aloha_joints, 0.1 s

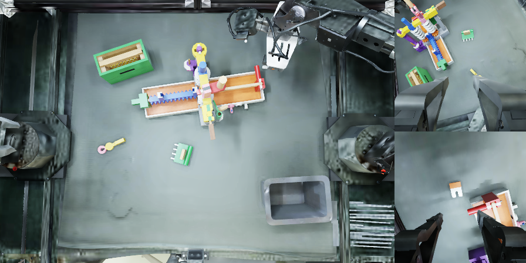R joints -43 6 16 0 66 -30, 247 -197 102, 1 0 -100, -98 21 -1, 51. L joints -4 -63 32 3 77 20, 11 308 320, 0 -68 -73, -92 29 -27, 32. Camera -5 -7 717, 7 1 -100, 1 -100 0
[-0.067, -1.101, 0.556, 0.052, 1.350, 0.342, 0.50, -0.757, 0.112, 0.282, 0.008, 1.147, -0.515, 0.81]

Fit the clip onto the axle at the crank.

[-0.067, -1.101, 0.556, 0.052, 1.350, 0.342, 0.50, -0.791, 0.125, 0.329, 0.002, 1.116, -0.659, 0.81]
